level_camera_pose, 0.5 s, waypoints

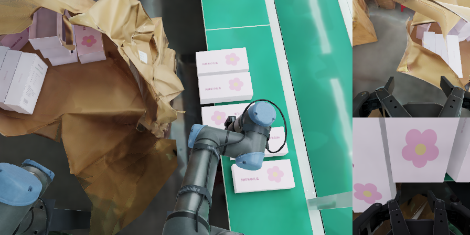R 124 1146 288, -25 97 -2, 7 0 -100, 53. L -838 801 401, 2 87 49, 100 2 -7, 87. Camera 1228, -5 95 32, 100 6 0
R531786322475597498507500400053 L291700350502587549600502493087

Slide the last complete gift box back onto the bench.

R520782372475597498507500400053
